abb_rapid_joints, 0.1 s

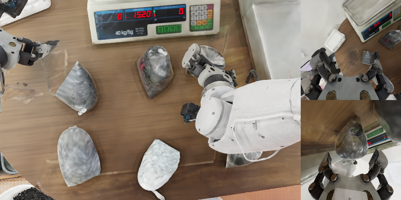R joints 32 -86 -68 -110 -60 -2 53, 485 -159 85, 73 -10 -68, 42 84 34, 119. L joints 54 -56 -78 -111 50 -13 -74, 540 226 271, 72 -29 -63, -53 -82 -23, 120. Camera 231 19 875, 21 -3 -98, -12 -99 0
T_ROB_R: MoveAbsJ [31.6,-86.2,-68.5,-109.6,-59.5,-1.8,52.8], vmax, fine, tool0;
T_ROB_R: g_MoveTo 118.8;
T_ROB_L: MoveAbsJ [54.5,-56.2,-78.2,-111.3,50.4,-12.7,-74.3], vmax, fine, tool0;
T_ROB_L: g_MoveTo 120.2;

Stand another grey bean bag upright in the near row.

T_ROB_R: MoveAbsJ [31.3,-79.3,-64.5,-111.1,-56.9,3.5,53.9], vmax, fine, tool0;
T_ROB_R: g_MoveTo 119.4;
T_ROB_L: MoveAbsJ [52.4,-53.1,-75.4,-109.5,47.4,-23.9,-73.7], vmax, fine, tool0;
